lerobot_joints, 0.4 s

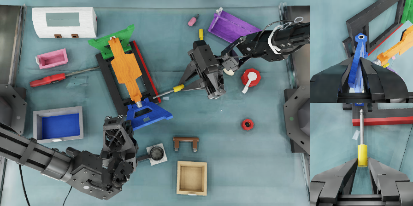R joints -34 16 45 -85 -40 40, 102 -84 27, -29 71 -64, 93 36 -3, 13. L joints -26 25 14 45 76 123, -28 75 70, 73 -7 -67, 67 21 71, 8. Camera -155 2 783, 26 0 -97, 1 -100 0
{"right_j1.pos": -34.2, "right_j2.pos": 16.4, "right_j3.pos": 44.7, "right_j4.pos": -85.4, "right_j5.pos": -40.2, "right_j6.pos": 40.2, "right_grip.pos": 20, "left_j1.pos": -25.9, "left_j2.pos": 24.8, "left_j3.pos": 13.7, "left_j4.pos": 44.9, "left_j5.pos": 75.8, "left_j6.pos": 122.9, "left_grip.pos": 12}

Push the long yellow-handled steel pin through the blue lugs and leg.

{"right_j1.pos": -32.7, "right_j2.pos": 15.2, "right_j3.pos": 44.5, "right_j4.pos": -85.6, "right_j5.pos": -39.5, "right_j6.pos": 40.9, "right_grip.pos": 0, "left_j1.pos": -25.9, "left_j2.pos": 24.8, "left_j3.pos": 13.7, "left_j4.pos": 44.9, "left_j5.pos": 75.8, "left_j6.pos": 122.9, "left_grip.pos": 0}
